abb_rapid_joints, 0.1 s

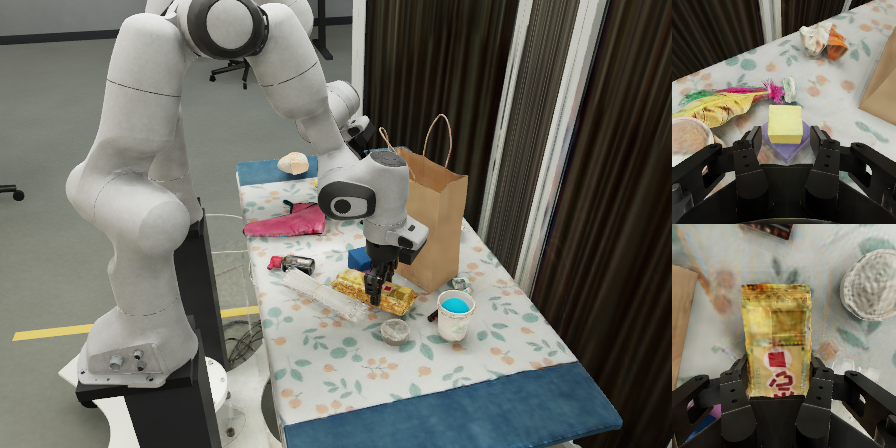R joints 39 23 -25 -140 27 159 -16, 468 -166 28, 0 0 -100, -62 -78 0, 51. L joints 10 21 -15 -131 -128 167 105, 554 209 80, 57 -29 -77, -45 -89 -1, 49. Camera 200 -1069 818, 15 82 -55, 98 -18 0
T_ROB_R: MoveAbsJ [39.3,22.7,-24.8,-140.4,27.0,159.4,-15.7], vmax, fine, tool0;
T_ROB_R: g_MoveTo 51.4;
T_ROB_L: MoveAbsJ [10.3,20.7,-15.2,-131.3,-128.2,166.9,105.4], vmax, fine, tool0;
T_ROB_L: g_MoveTo 49.5;

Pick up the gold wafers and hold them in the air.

T_ROB_R: MoveAbsJ [39.7,21.9,-25.7,-140.5,26.1,158.0,-15.0], vmax, fine, tool0;
T_ROB_L: MoveAbsJ [10.9,19.3,-15.9,-132.4,-126.9,167.2,103.9], vmax, fine, tool0;
T_ROB_L: g_MoveTo 52.2;
